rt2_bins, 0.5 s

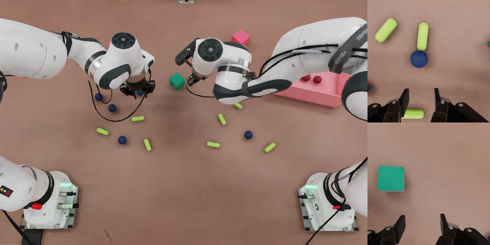R 459 -49 106, 34 3 -94, 65 -73 21, 58. L 384 199 74, 0 2 -100, 14 -99 -2, 42. Camera -107 9 1032, 36 1 -93, 1 -100 0

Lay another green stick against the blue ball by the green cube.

0 136 83 136 114 141 141 88 86 122 129 129 128 140 135
